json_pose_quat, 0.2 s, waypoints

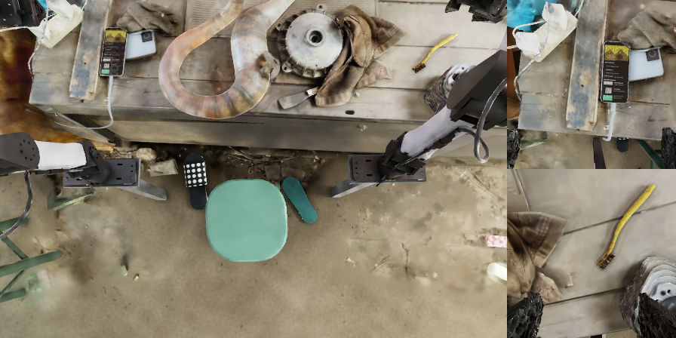R 327 -517 224, 25 -2 -97, -34 -94 -7, 64. L 276 447 313, 49 1 -87, 2 -100 0, 94. Camera -168 -30 904, 19 0 -98, -1 -100 -1
{"right": {"position": [0.327, -0.517, 0.224], "rotation": [0.014, -0.976, 0.174, -0.127], "gripper": 0.064}, "left": {"position": [0.276, 0.447, 0.313], "rotation": [0.001, -0.968, -0.010, -0.252], "gripper": 0.094}}

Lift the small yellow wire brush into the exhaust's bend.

{"right": {"position": [0.347, -0.545, 0.205], "rotation": [0.010, -0.962, 0.249, -0.108], "gripper": 0.055}}
